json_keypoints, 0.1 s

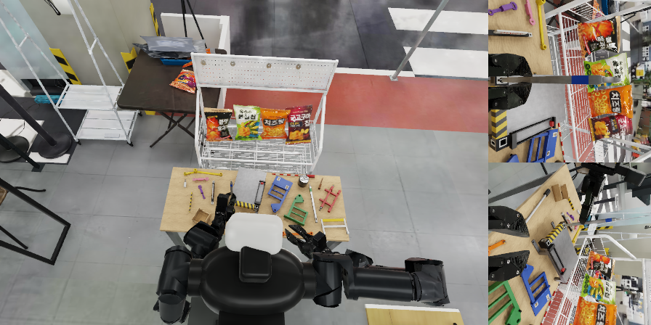R 266 -186 190, 69 59 -42, 65 -76 -1, 23. L 441 83 160, 85 -18 -50, -21 -98 0, 10. Camera -125 42 1408, 52 -1 -85, 2 -100 3
{"right": {"points": [183.3, -256.7, 240.7, 252.5, -169.8, 190.6, 279.9, -202.3, 190.3]}, "left": {"points": [339.8, 105.2, 220.3, 438.2, 68.5, 160.4, 444.5, 97.7, 160.3]}}

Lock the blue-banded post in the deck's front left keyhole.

{"right": {"points": [183.3, -256.8, 240.6, 252.2, -169.6, 190.5, 280.2, -202.6, 190.2]}, "left": {"points": [340.4, 103.8, 221.2, 439.9, 71.8, 161.4, 444.1, 91.3, 161.4]}}
